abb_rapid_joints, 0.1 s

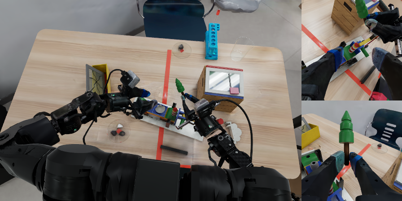R joints -2 40 -40 94 23 -2 17, 304 -53 189, 79 60 -11, 61 -79 9, 7. L joints -23 -61 54 107 -74 -17 17, 270 56 214, 39 -81 -44, -73 -57 39, 44. Camera -6 22 863, 38 5 -92, 13 -99 0
T_ROB_R: MoveAbsJ [-2.1,40.0,-40.1,93.7,23.4,-2.2,17.4], vmax, fine, tool0;
T_ROB_R: g_MoveTo 7.3;
T_ROB_L: MoveAbsJ [-23.4,-60.6,53.7,106.8,-73.7,-16.6,17.1], vmax, fine, tool0;
T_ROB_L: g_MoveTo 43.6;

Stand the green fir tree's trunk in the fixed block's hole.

T_ROB_R: MoveAbsJ [-0.7,34.6,-41.9,85.5,16.7,0.6,28.8], vmax, fine, tool0;
T_ROB_R: g_MoveTo 0.0;
T_ROB_L: MoveAbsJ [-20.2,-63.4,52.4,109.8,-77.3,-14.9,12.8], vmax, fine, tool0;
T_ROB_L: g_MoveTo 44.3;
